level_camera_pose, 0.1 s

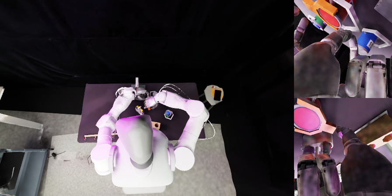R 41 1172 362, -3 100 -2, 100 3 -8, 32, tips -43 -75 195, -39 -120 199, -24 -81 96, -2 -80 90, 17 -88 80. L 26 1196 460, 53 76 -37, 47 10 88, 0, tips -36 91 181, -36 103 186, -24 86 93, -4 87 86, 15 92 76. Camera 1267, 1 93 36, 100 -2 0
R510793341497600498600503492032t500500500i500500500m500500500r500500500l500500500 L506799365553576463547510588000t500500500i500500500m500500500r500500500l500500500

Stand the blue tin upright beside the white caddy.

R511790340497600498600503492035t500499500i500501500 L507799365553576463546510588000
